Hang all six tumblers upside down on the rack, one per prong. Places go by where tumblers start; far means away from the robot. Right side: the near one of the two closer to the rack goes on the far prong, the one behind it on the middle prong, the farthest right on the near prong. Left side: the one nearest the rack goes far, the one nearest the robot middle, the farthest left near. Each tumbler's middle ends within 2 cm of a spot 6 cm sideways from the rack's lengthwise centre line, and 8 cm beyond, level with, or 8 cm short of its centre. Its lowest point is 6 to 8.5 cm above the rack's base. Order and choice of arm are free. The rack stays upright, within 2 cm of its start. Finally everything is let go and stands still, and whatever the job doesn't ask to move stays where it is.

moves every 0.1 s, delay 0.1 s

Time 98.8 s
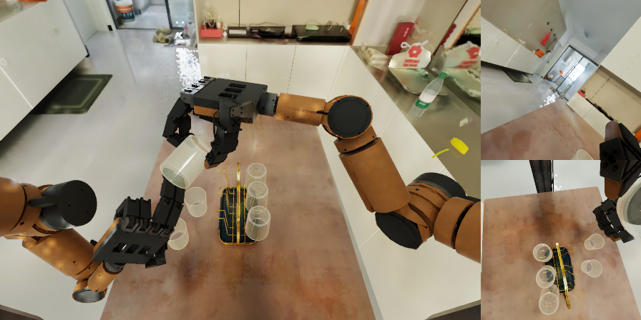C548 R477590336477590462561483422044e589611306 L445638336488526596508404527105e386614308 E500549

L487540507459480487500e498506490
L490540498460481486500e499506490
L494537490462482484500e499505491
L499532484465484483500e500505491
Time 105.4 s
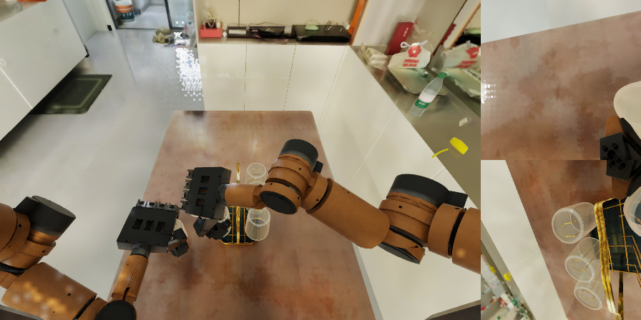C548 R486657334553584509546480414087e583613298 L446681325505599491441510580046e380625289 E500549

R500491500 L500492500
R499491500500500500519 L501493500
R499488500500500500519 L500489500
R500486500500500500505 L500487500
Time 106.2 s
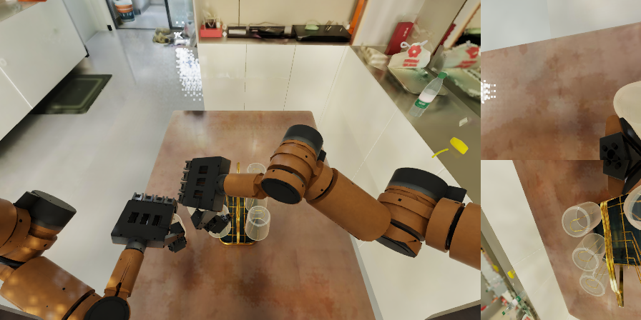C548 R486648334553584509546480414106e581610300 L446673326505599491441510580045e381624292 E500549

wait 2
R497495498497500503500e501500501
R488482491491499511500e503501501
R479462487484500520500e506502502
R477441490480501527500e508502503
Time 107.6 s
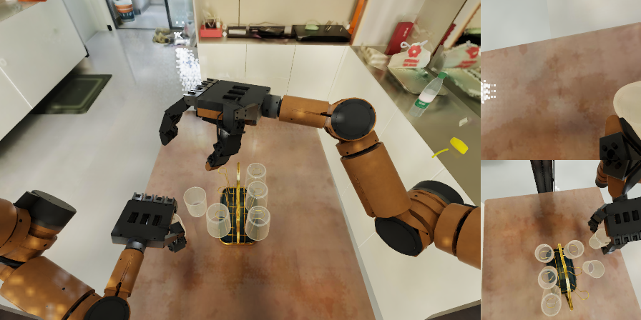C548 R478591335477590462561482422106e588612303 L446673326505599491441511580045e381624292 E500549

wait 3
L500499501501501501500e501500501
L498498503505503504500e501499503
L495495507510506507500e501497506
L495491511515510511500e501496510
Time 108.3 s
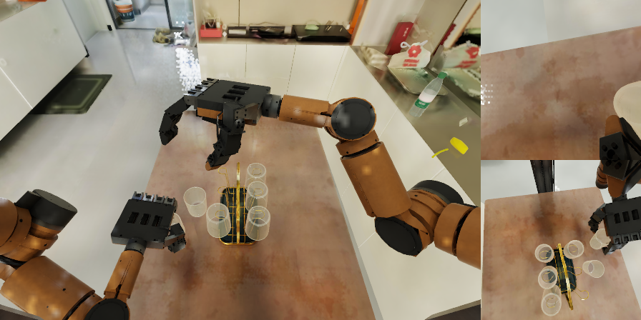C548 R478591335477590462560482422106e588612303 L445672327500600496443503582045e381623293 E500549

L494487515520512513500e502494512
L495482518525514514500e502493515
L498475519529516516500e504491517
L502468519532517516500e504489519
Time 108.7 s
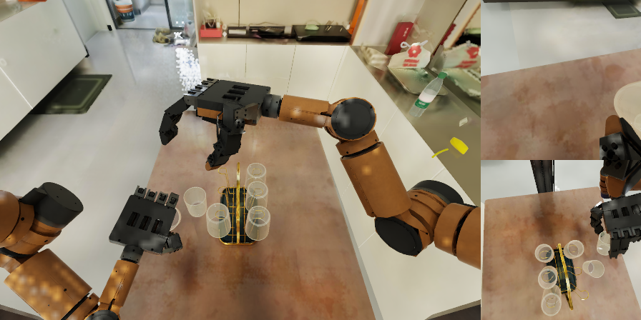C548 R478591335477590462560482422106e588612303 L442665334482593531464464586045e381620299 E500549

L506461517536519515500e504488520
L509456512539520514500e505486521
L512454506541521512500e507485522
L515453499542522510500e508483522
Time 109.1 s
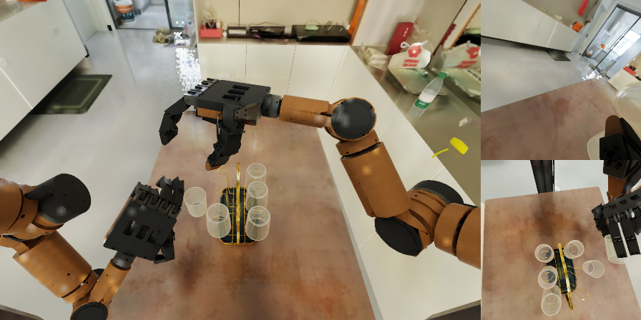C548 R478591335477590462560482422106e588612303 L445647340481555581499417556046e383615308 E500549

L515454491541522508500e508482521
L513458484541523506500e508481521
L511464480539523505500e508481519
L508470477537523504500e508481518
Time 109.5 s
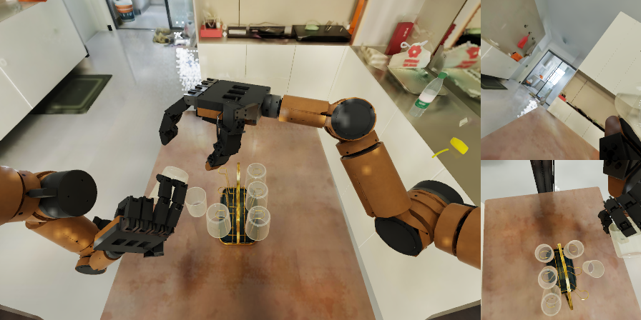C548 R478591335477590462560482422106e588612303 L451628335510494599519402492046e387607316 E500549

L503476476533522502500e509482516
L500481478529520501500e508484513
L498487481525517501500e507485511
L497491485519514500500e506488508
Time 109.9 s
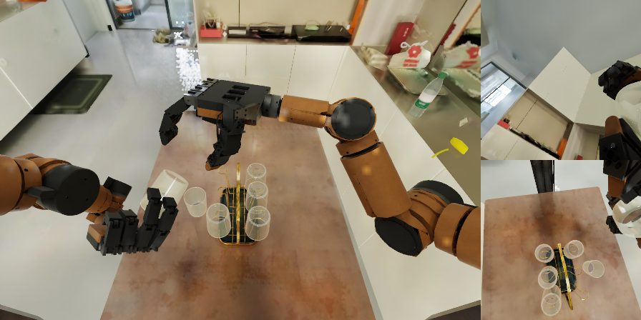C548 R478591335477590462560482422106e588612303 L452618325540451577512419442046e390600323 E500549

L497494488514511500500e504492506
L498497494508506500500e503495504
L500499499503502500500e501498501
hold
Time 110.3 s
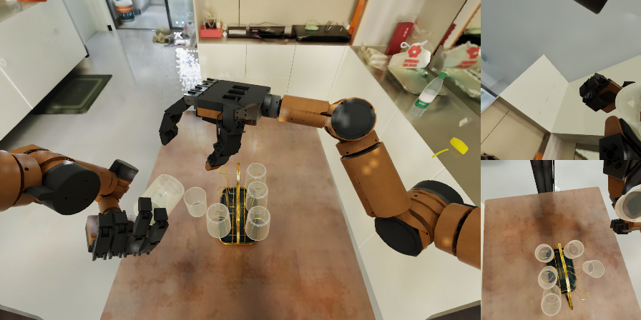C548 R478591335477590462560482422106e588612303 L451616321550438561503431428046e392597325 E500549

hold
hold
hold
L511489508499499499500e506491504
L536464526498496498500e517474510
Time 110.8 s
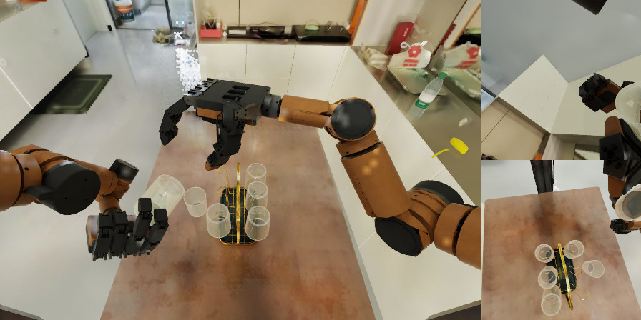C548 R478591335477590462561482422106e588612303 L452615322549438562503431428046e393595326 E500549

L551444535497495496500e524460513
L539451526498496496500e519468509
L515478510e508486504
L502496502
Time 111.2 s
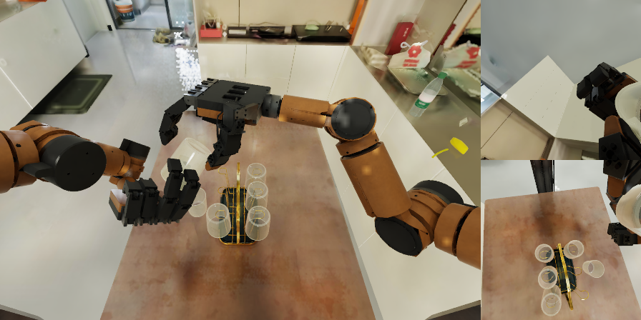C548 R478591335477590462560482422106e588612303 L468598333543439566505428431045e399584330 E500549

L500500500
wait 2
R499500500500500500483
R498500501500500500483
R498499501
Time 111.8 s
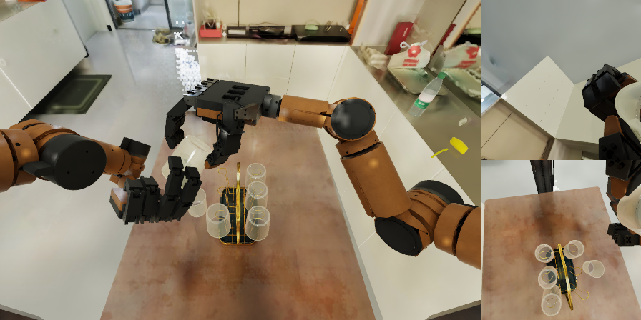C548 R478591336477590462560482422089e588612303 L468597333543439566505428431045e400583330 E500549

R498499501e506498509
R498499501e507498510
R499501503
R499500502
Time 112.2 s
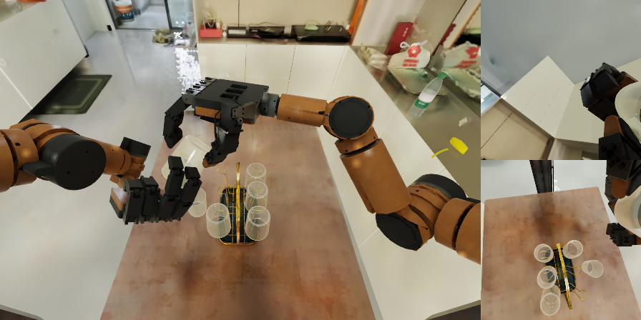C548 R477591336477590462560482422089e589611305 L468597333543439566505428431045e400583330 E500549

hold
R499500500500500500460
R499500500500500500460
R500500500500500500483e503500504
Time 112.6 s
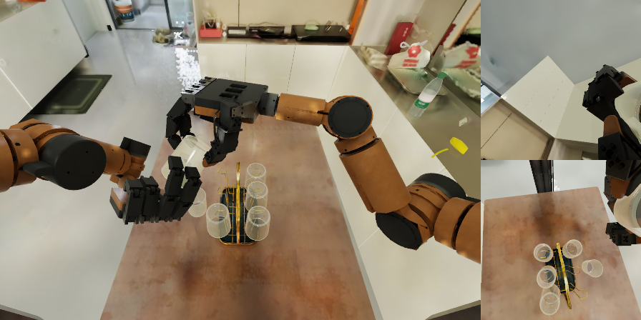C548 R477591336477590462560482422056e589611306 L468597333543439566504428431045e400583330 E500549

R500499500500500500495e503500504
hold
hold
hold
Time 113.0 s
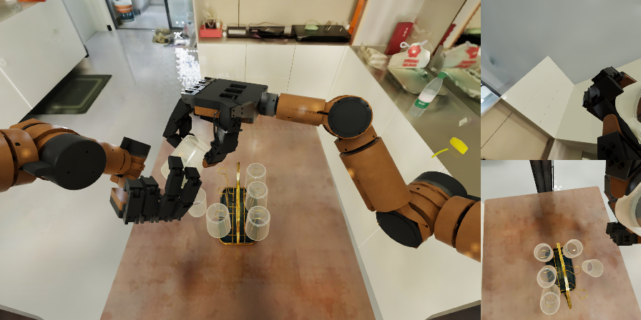C548 R477591336478590462560482422046e590611307 L468597333543439566504428431045e400583330 E500549

hold
L500500500500501500540
L500500500500501500540
L500501500500500500535
L500501500500500500524
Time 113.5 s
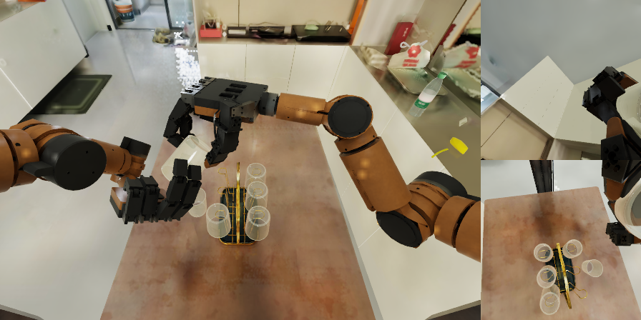C548 R477591336477590462560482422044e590611307 L468597333543439566504428431090e400583330 E500549

L500500500500500500507
hold
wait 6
L492514491e497511496
L473543471e489533488
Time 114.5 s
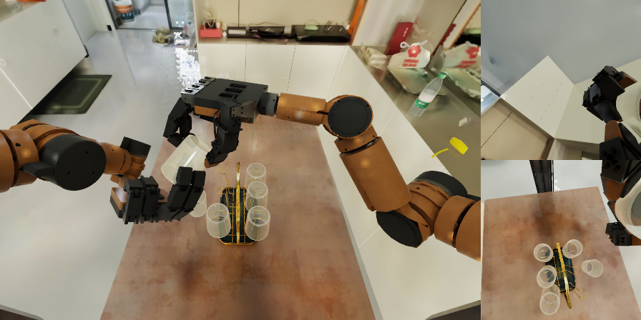C548 R477591336477590462560482422044e590611307 L467598333543438566504428430106e399585329 E500549

L459560456e483547480
L466546462e485537482
L486520483e493515492
L498503498
